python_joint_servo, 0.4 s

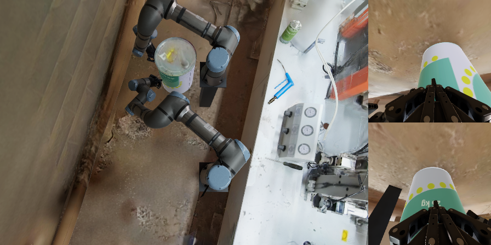R joints 49 -186 -44 -50 50 -75, -360 410 -398, 52 41 -75, -61 79 1, 0. L joints 65 -169 -85 -55 105 17, -382 553 -391, 42 -49 -76, 74 67 -2, 0. Camera -165 -284 1435, 0 20 -98, 100 2 0
right.servo_j([0.858, -3.239, -0.773, -0.871, 0.865, -1.306])
right.gripper.move(0.000)
left.servo_j([1.130, -2.943, -1.476, -0.961, 1.841, 0.291])
left.gripper.move(0.000)

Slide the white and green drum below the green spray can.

right.servo_j([0.844, -3.224, -0.791, -0.876, 0.865, -1.295])
left.servo_j([1.119, -2.933, -1.502, -0.954, 1.832, 0.283])
